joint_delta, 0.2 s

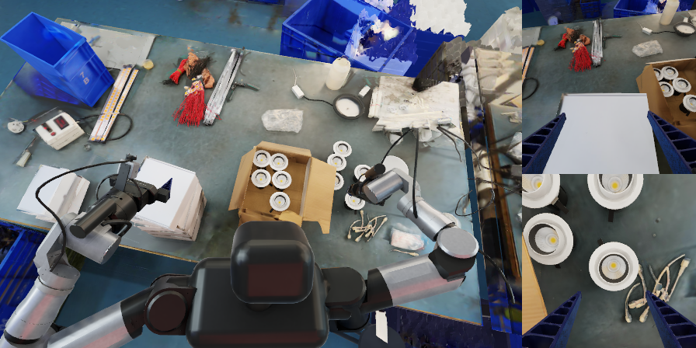R joints -71 -97 81 -105 -87 57 -36, 363 -433 154, 23 -10 -97, -40 -92 0, 78. L joints 66 78 102 -141 107 51 74, 342 313 454, 79 -22 -57, -30 -95 -5, 103. Camera 24 6 1213, 39 -2 -92, -1 -100 2

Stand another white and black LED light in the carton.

R553503442505508512506501
